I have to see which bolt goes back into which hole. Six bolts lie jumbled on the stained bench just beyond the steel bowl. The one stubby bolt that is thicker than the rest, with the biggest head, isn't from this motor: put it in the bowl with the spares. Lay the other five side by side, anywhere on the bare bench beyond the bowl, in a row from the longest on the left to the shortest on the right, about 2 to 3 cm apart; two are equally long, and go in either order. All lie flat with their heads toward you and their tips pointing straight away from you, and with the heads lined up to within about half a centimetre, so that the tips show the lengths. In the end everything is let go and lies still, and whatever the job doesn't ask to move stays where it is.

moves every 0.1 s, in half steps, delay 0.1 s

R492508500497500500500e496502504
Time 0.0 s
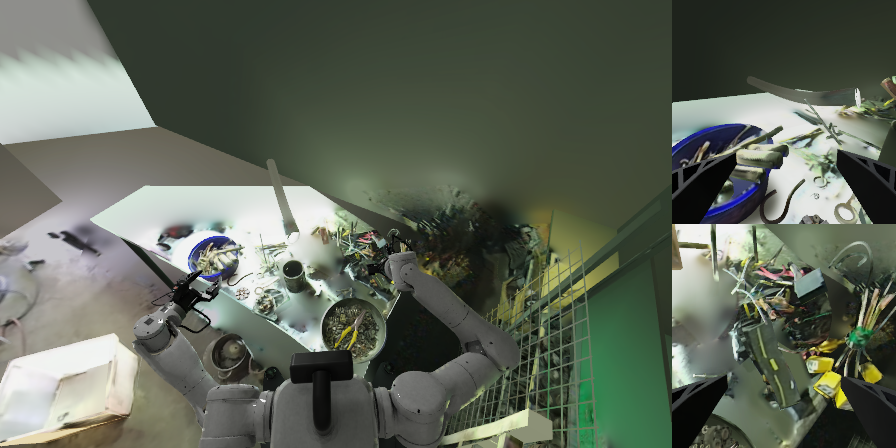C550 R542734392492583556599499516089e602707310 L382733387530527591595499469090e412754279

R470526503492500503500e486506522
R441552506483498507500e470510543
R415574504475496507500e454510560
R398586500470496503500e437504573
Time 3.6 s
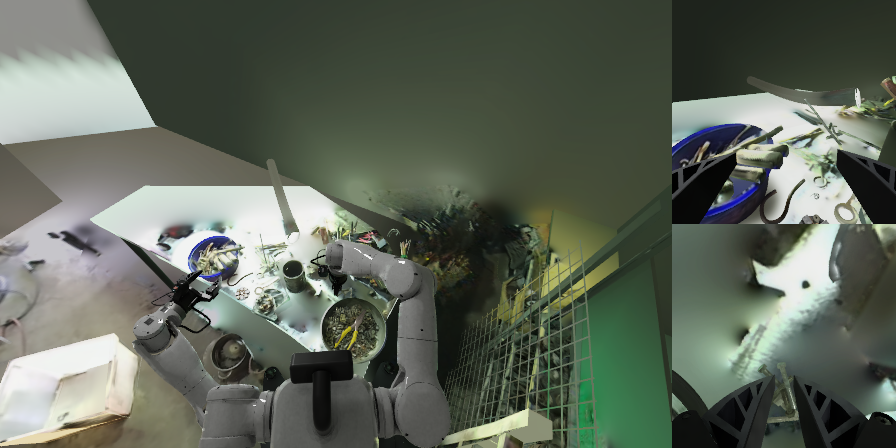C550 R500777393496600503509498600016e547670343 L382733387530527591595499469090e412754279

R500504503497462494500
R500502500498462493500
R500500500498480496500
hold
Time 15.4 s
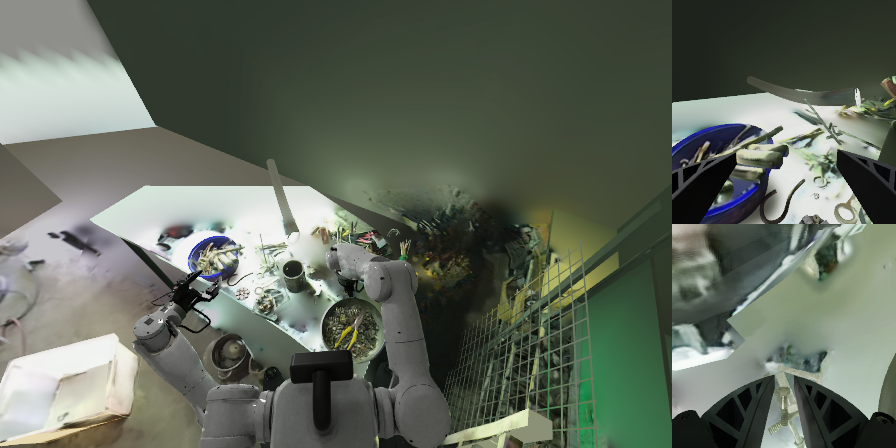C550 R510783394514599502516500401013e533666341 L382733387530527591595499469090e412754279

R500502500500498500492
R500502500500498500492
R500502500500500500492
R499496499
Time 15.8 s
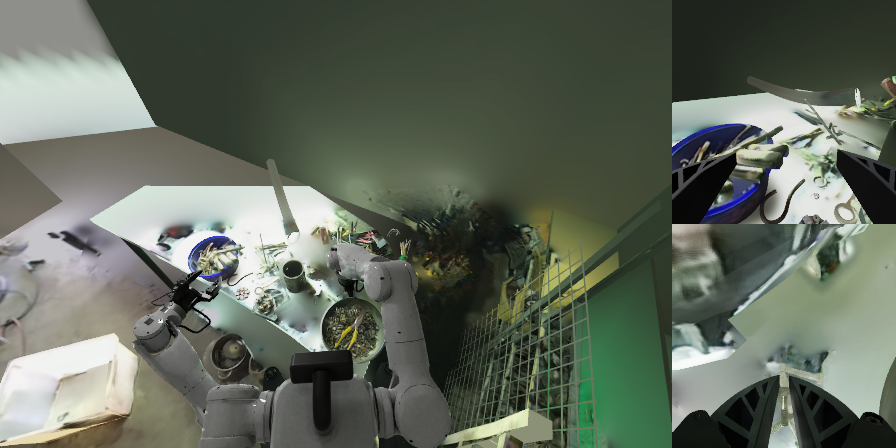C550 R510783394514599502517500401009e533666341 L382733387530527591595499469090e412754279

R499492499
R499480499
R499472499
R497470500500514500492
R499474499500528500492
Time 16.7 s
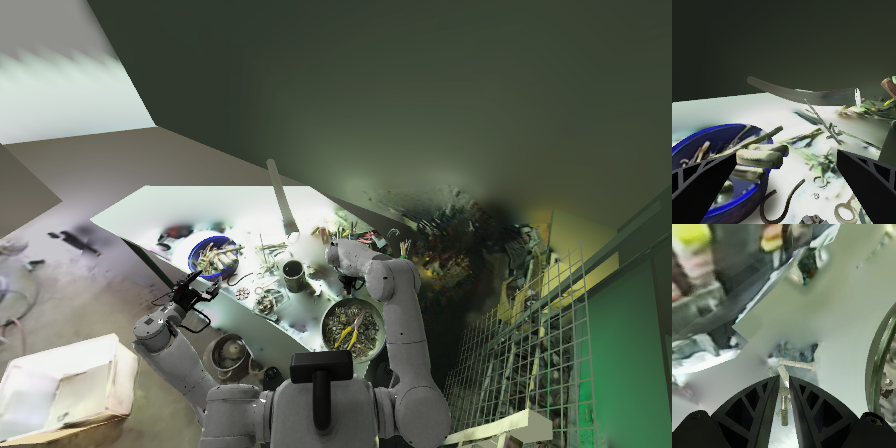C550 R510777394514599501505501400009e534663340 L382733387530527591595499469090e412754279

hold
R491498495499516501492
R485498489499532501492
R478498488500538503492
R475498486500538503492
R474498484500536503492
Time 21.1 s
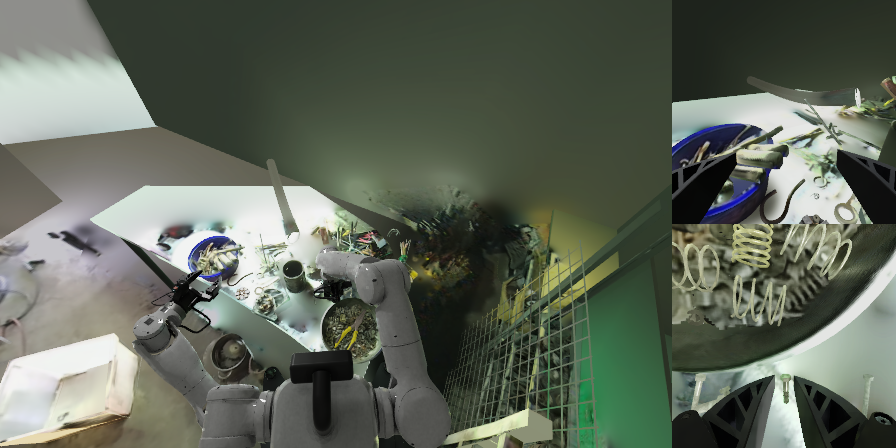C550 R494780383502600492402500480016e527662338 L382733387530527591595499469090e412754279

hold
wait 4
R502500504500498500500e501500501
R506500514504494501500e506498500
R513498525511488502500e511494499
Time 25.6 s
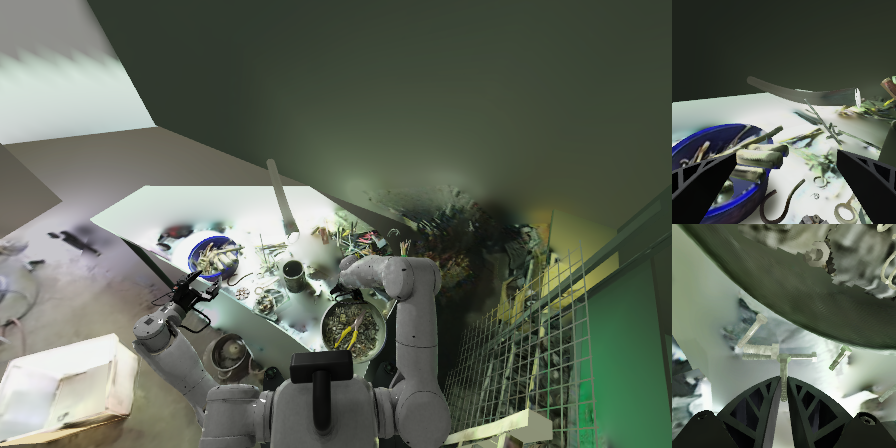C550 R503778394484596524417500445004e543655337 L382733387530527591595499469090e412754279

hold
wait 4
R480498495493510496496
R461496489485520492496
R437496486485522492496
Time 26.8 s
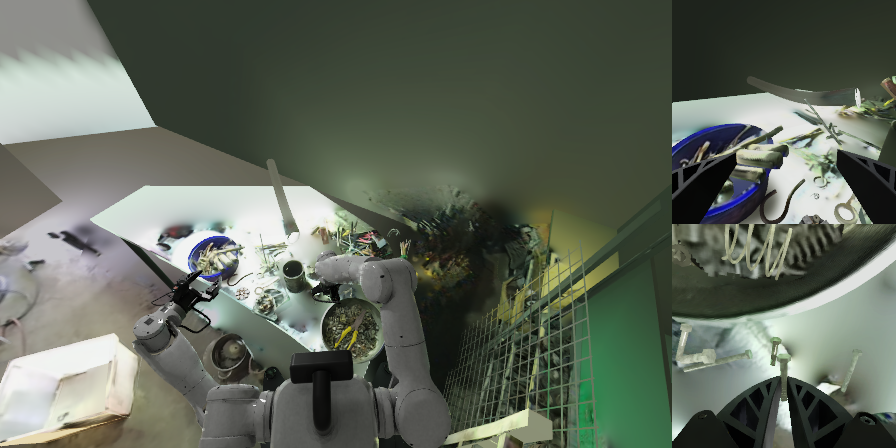C550 R488778388497599510405500467004e529659338 L382733387530527591595499469090e412754279

R454522494484524497496
R474526499491514498496
R486526501e501532511
R499522501e513524512
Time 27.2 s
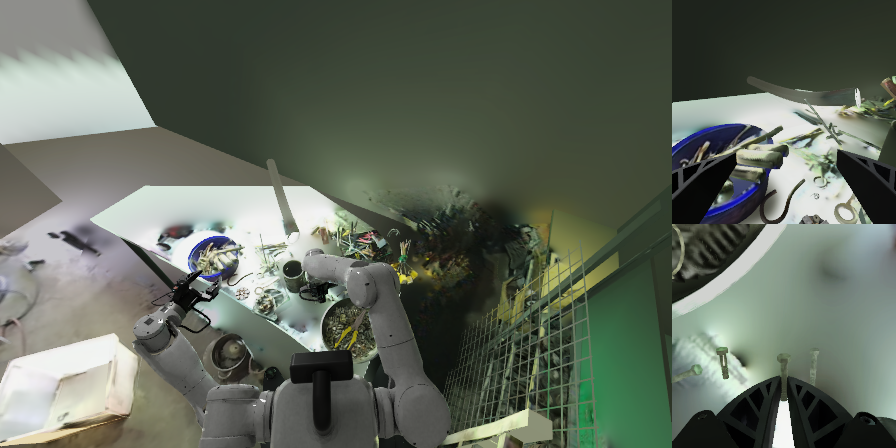C550 R480782387500600501402500479004e522667339 L382733387530527591595499469090e412754279

R497516500
R500510503
R500508503
R500506503
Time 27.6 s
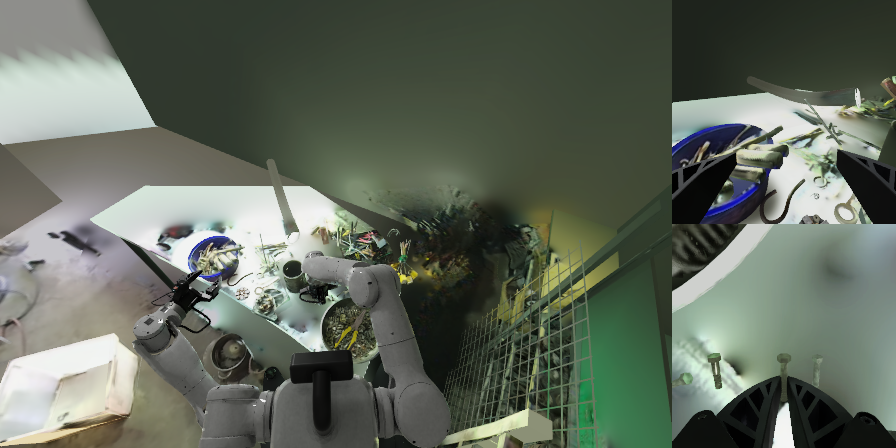C550 R480785386500600500402500479004e523671341 L382733387530527591595499469090e412754279

R500506503
R500504503501500501514e513508506
R501502501501500501508e512506505
hold
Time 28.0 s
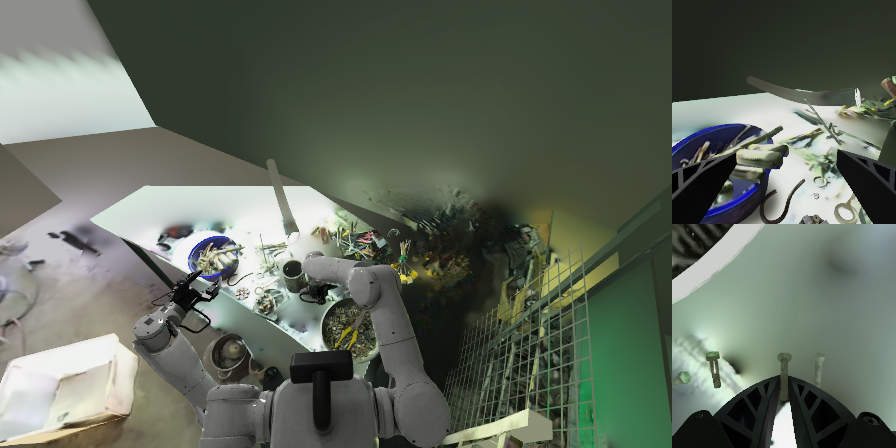C550 R480786387500600501402500479010e524671341 L382733387530527591595499469090e412754279

hold
hold
hold
R500494500
R500488500
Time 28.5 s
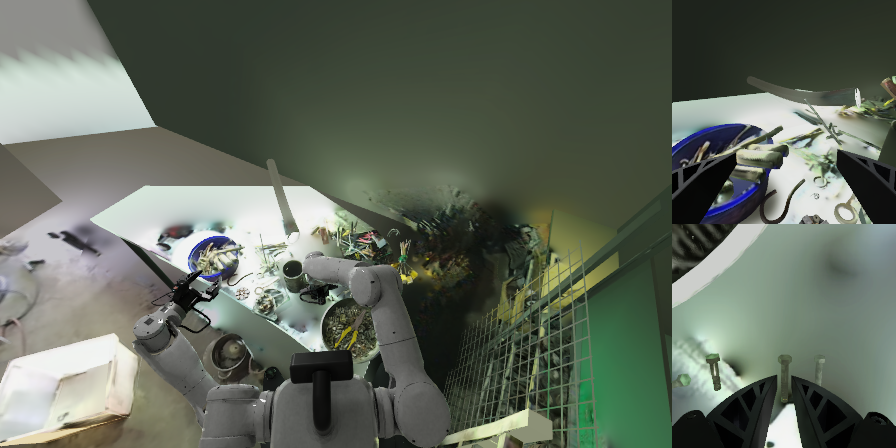C550 R480786387499600501402500479012e525671341 L382733387530527591595499469090e412754279

R500472503
R501460501
R500472503
R500490500
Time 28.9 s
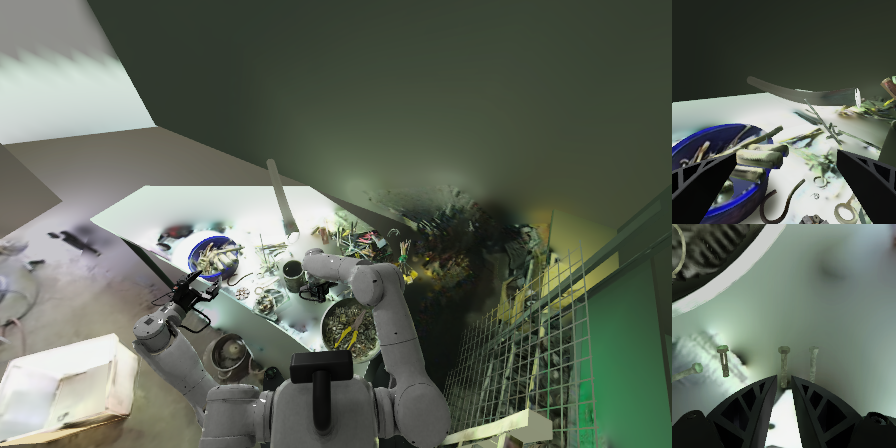C550 R480781387499600501402500479012e525668340 L382733387530527591595499469090e412754279

hold
hold
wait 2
R503500503500504500500e500500500
R508500512503516500500e501502501
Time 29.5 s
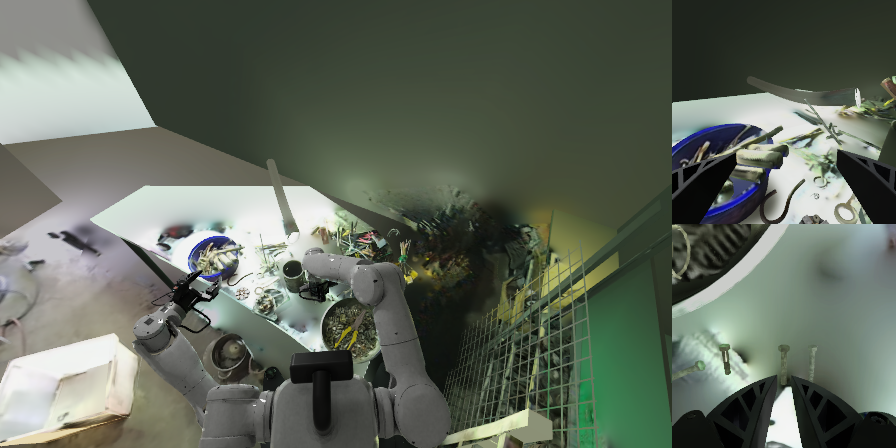C550 R480780387499600501402499480012e525667340 L382733387530527591595499469090e412754279

R517500526506532500500e504502501
R526500534506546503500e506502503
R539502535504556501500e506502503
R551502533503564497500e509504502
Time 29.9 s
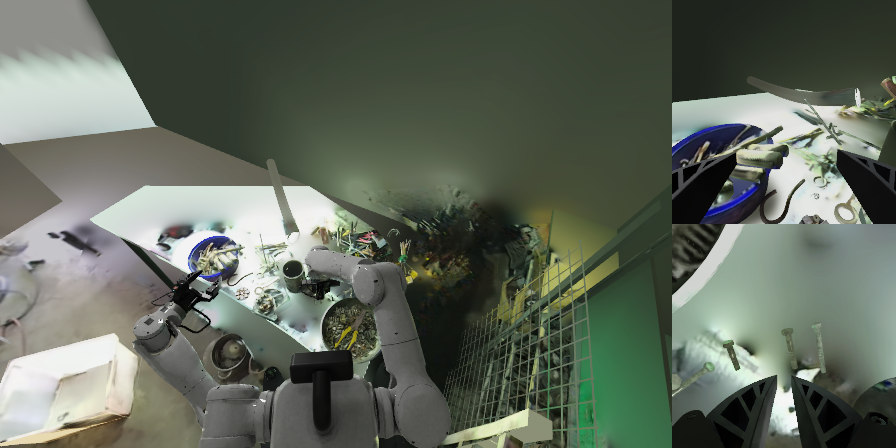C550 R483780391499600504400498507012e526667340 L382733387530527591595499469090e412754279

R558500525500568494500e509504502
R560502511495570493500e509504502
R559500500493570493500e509502502
R550500489490562493500e509502502
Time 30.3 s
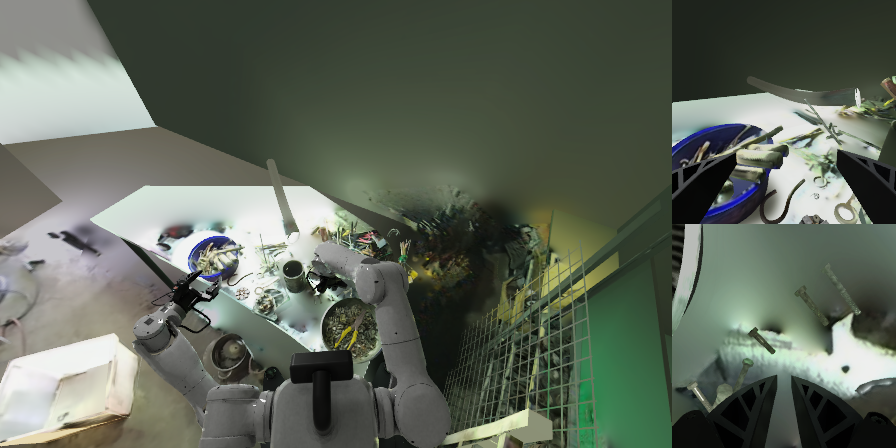C550 R494780394504600501416503555012e528668341 L382733387530527591595499469090e412754279

R539498487490552493500e509502502
R526498486491540498500e506502503
R517500491493524499500e504500501
R510500498497508497500e500502500
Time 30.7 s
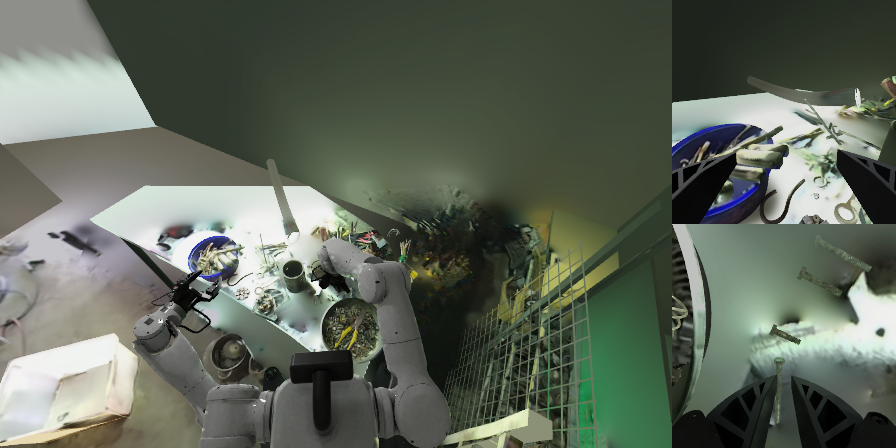C550 R501779391505600492440510579012e529668341 L382733387530527591595499469090e412754279

R503500503
hold
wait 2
R501512499
R501522499
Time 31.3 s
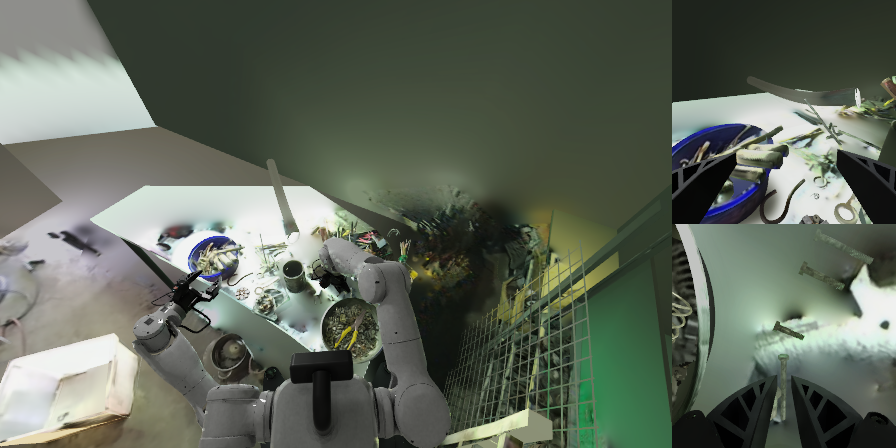C550 R502780391506599491442511581012e529669341 L382733387530527591595499469090e412754279

R500526497
R500522500
R500518500
R501514501
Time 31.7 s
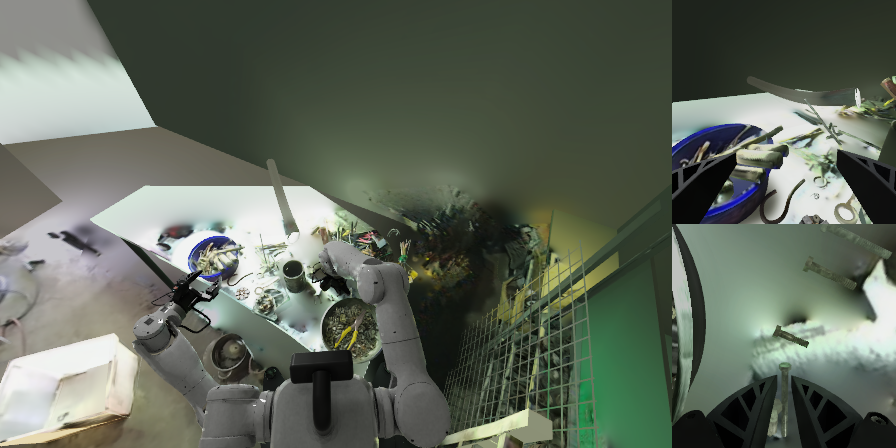C550 R502784390506599491442511580012e529671342 L382733387530527591595499469090e412754279

R501510501
R500508503
R499504501501500501488
R500502500501500501488
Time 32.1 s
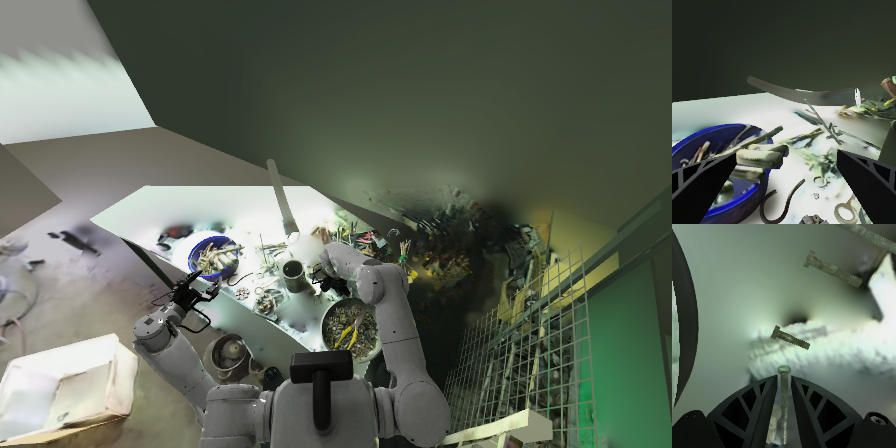C550 R502786391506599491442511581008e529672342 L382733387530527591595499469090e412754279

hold
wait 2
R500496500
R500492500
R500480500
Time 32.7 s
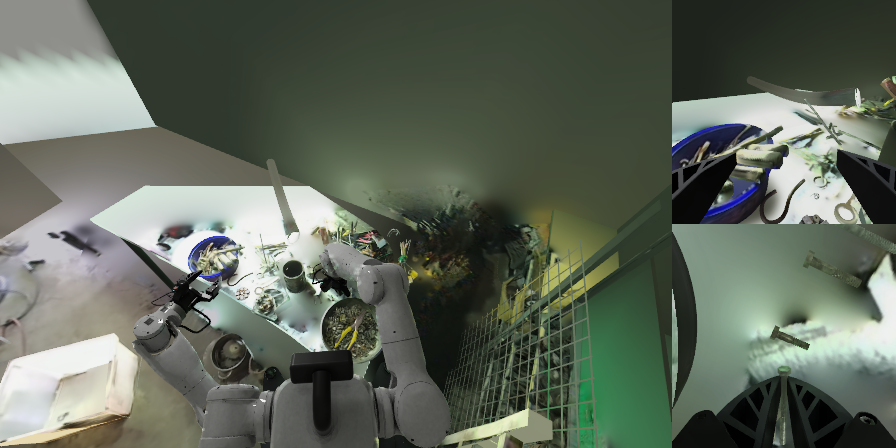C550 R502786391506599492442510581005e529672342 L382733387530527591595499469090e412754279

R499470501
R497470503500486500496
R497474500500472500496
R497484500500482500496
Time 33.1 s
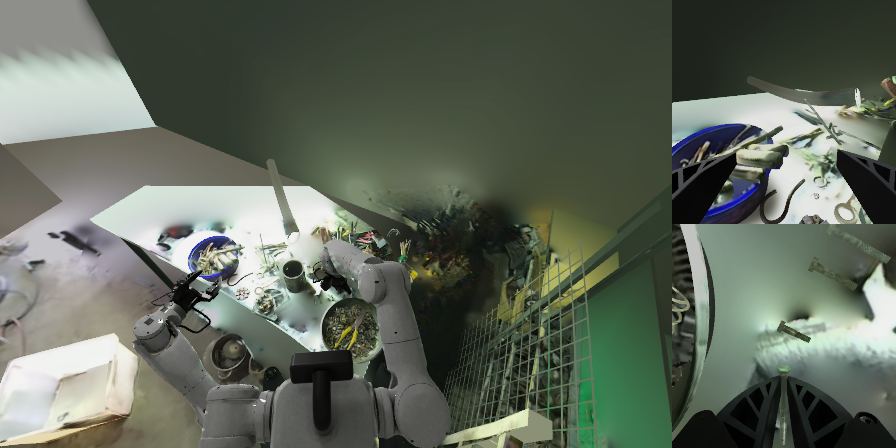C550 R502781391507599492436511576005e529669341 L382733387530527591595499469090e412754279

R496492502
R497498500
hold
R497498503
R497498503
hold
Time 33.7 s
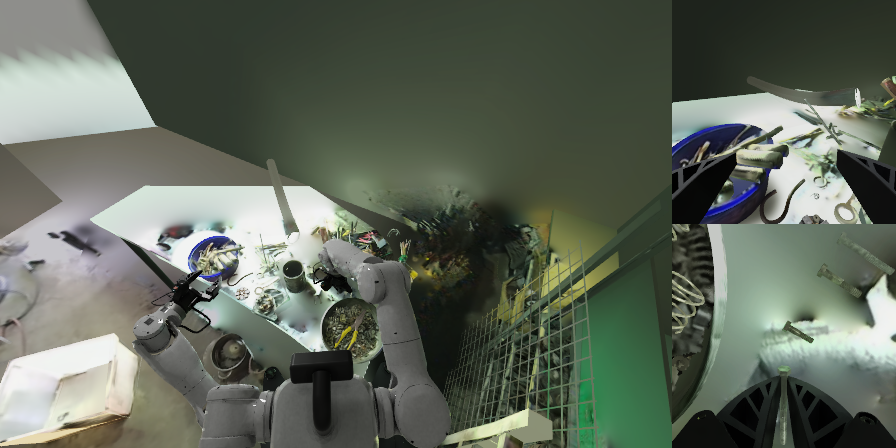C550 R502780391507599492433511573005e529667341 L382733387530527591595499469090e412754279

hold
hold
R484498491500482500496
R469498483500466500496
R449498476500460500496
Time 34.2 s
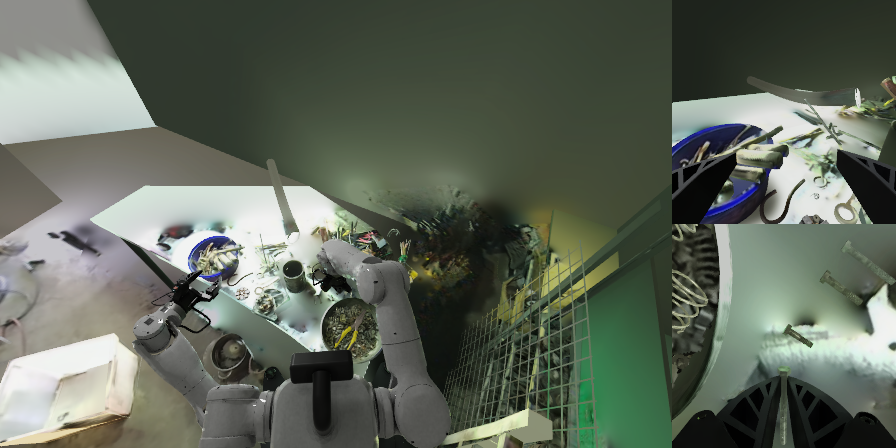C550 R500779390508599493426511567005e527667340 L382733387530527591595499469090e412754279

R443498473500460500496
R438498476501460501496
R438500479501460501496
R442500483500460500496e483512498
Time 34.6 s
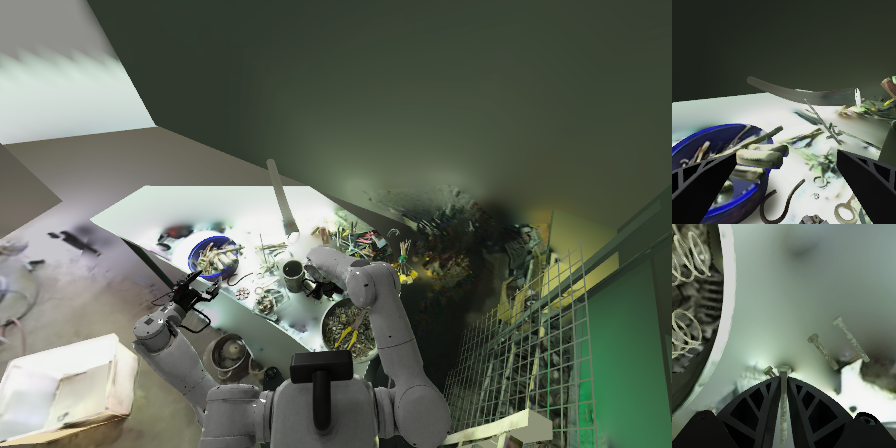C550 R489779385509599496410510542005e521666338 L382733387530527591595499469090e412754279

R447500487501462499496e489516501
R448504489499462501496
R451506491499460501496
R456508495501462501496
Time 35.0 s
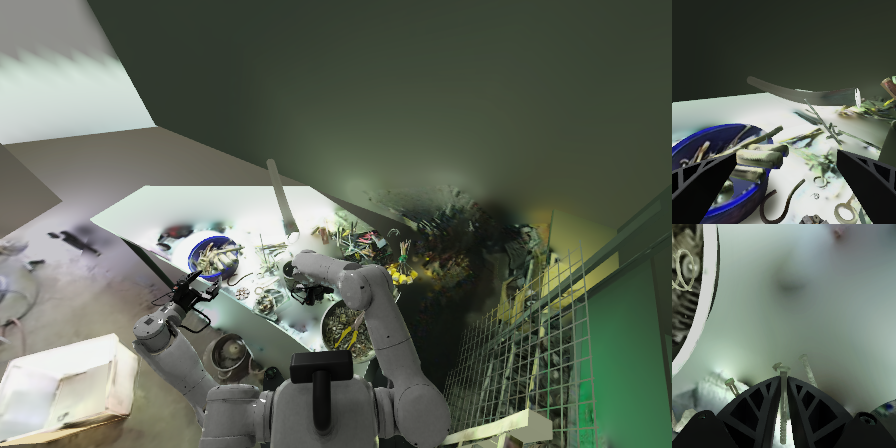C550 R478779382511599499402511514005e517668338 L382733387530527591595499469090e412754279

R459508495501462501496
R464512495500460500496e500526508
R467514497500462500496e508530512
R474516496497480503496
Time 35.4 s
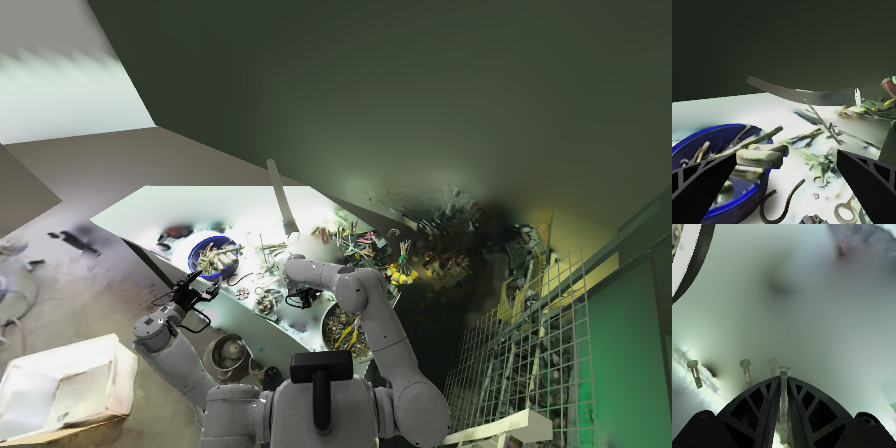C550 R471781382511599503402512484005e514671337 L382733387530527591595499469090e412754279

R484516499
R493516499
R499516499e515522511
R501512501e521522513
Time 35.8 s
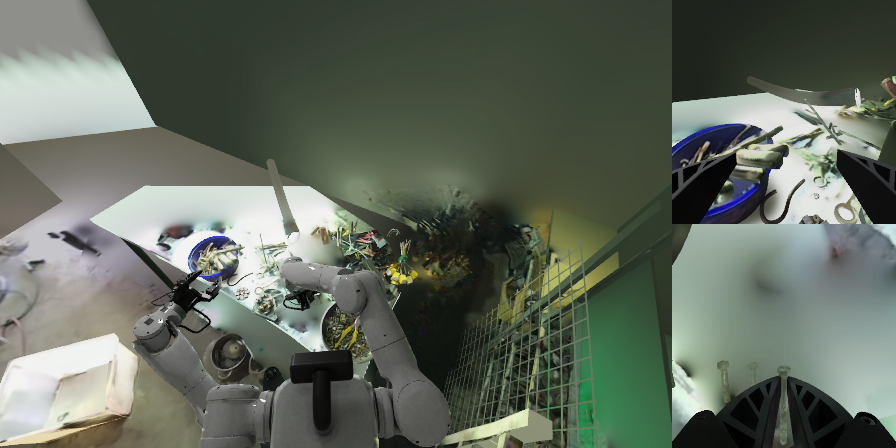C550 R468784382511599503403511479005e514675338 L382733387530527591595499469090e412754279

R499508499
R499504501
R501504501
R501504501500502500514
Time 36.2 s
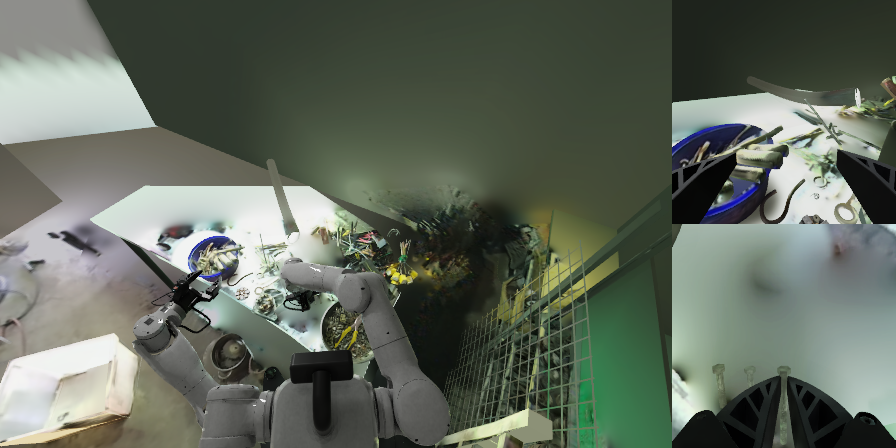C550 R468786381510599503403511479005e516678340 L382733387530527591595499469090e412754279

R501502501500502500508e510510507
Re512508505
hold
hold
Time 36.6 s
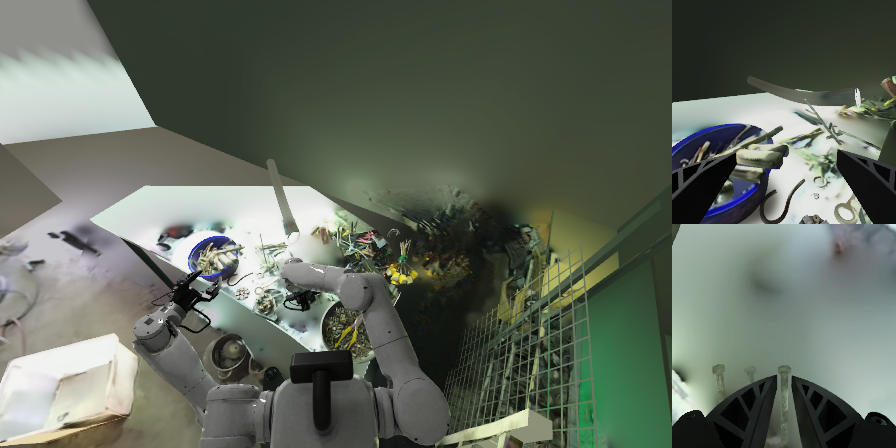C550 R468786381510599503403511479013e517679340 L382733387530527591595499469090e412754279

hold
R500496500
R500490500
R500472500
R500458500
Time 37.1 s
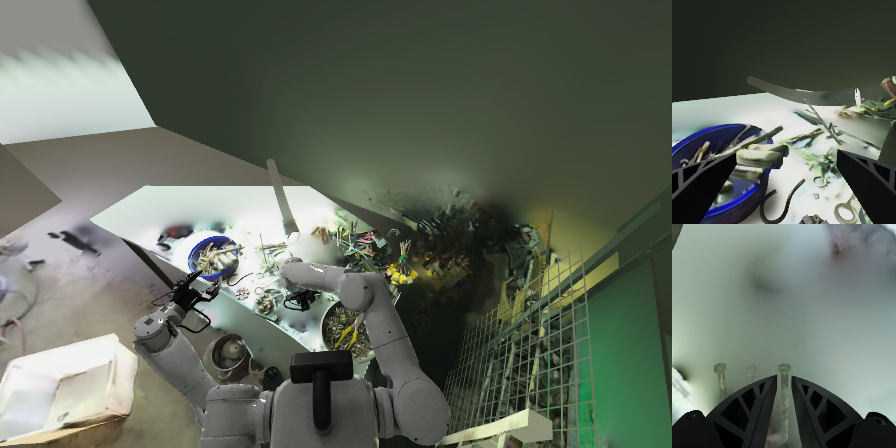C550 R468784381510599503403511480012e517679340 L382733387530527591595499469090e412754279

R500472500e517490505
R500490500e514502505
R498500496
hold
